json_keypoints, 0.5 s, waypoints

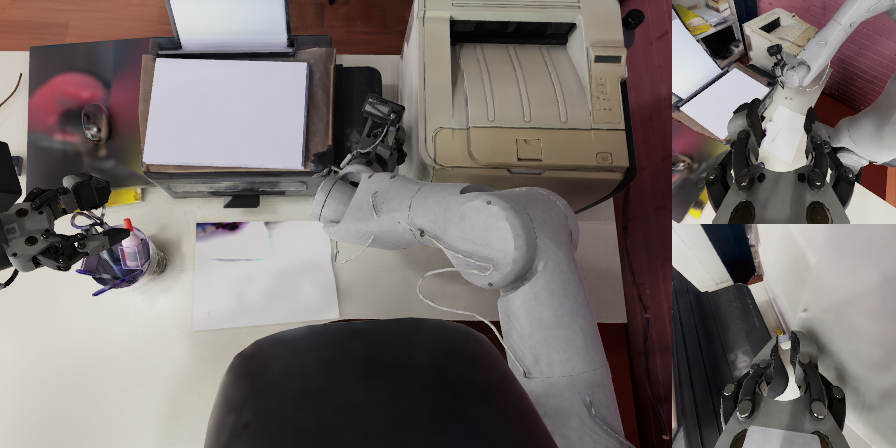R 570 -122 145, 76 -42 -50, -45 -89 5, 16. L 344 272 457, 38 -85 -36, -88 -46 16, 55. Camera 188 5 1017, 23 -1 -97, -4 -100 0
{"right": {"points": [478.5, -72.4, 205.6, 577.6, -106.3, 144.4, 561.5, -138.0, 146.3]}, "left": {"points": [298.3, 374.7, 499.9, 310.5, 255.1, 462.8, 376.5, 289.4, 450.5]}}

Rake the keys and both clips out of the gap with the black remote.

{"right": {"points": [508.2, -73.5, 203.4, 603.5, -114.7, 142.4, 594.3, -132.4, 143.3]}, "left": {"points": [298.2, 374.6, 499.7, 310.3, 254.9, 462.8, 376.5, 289.3, 450.5]}}
